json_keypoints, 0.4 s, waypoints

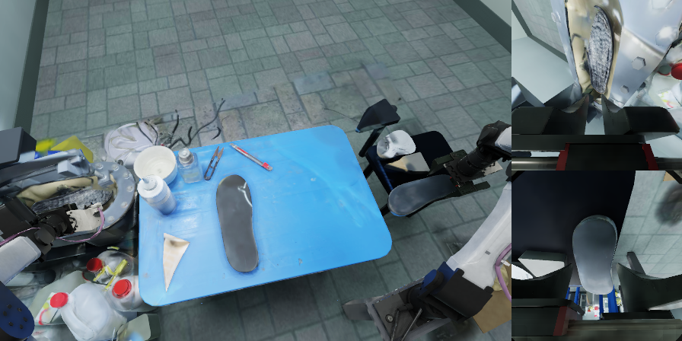R 248 -662 55, -1 -7 -100, -100 8 0, 86. L 554 489 120, 67 -5 -74, -74 6 -67, 24. Camera 115 47 860, 44 -17 -88, -36 -93 0
{"right": {"points": [249.6, -652.9, 174.4, 301.2, -666.1, 54.5, 195.6, -657.2, 54.9]}, "left": {"points": [472.9, 495.4, 209.0, 537.4, 490.7, 105.4, 569.9, 487.8, 135.3]}}

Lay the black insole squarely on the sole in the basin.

{"right": {"points": [249.7, -654.5, 160.1, 301.5, -667.0, 40.0, 194.9, -657.9, 40.8]}, "left": {"points": [473.0, 495.4, 208.9, 537.2, 490.6, 105.3, 570.0, 487.8, 135.3]}}
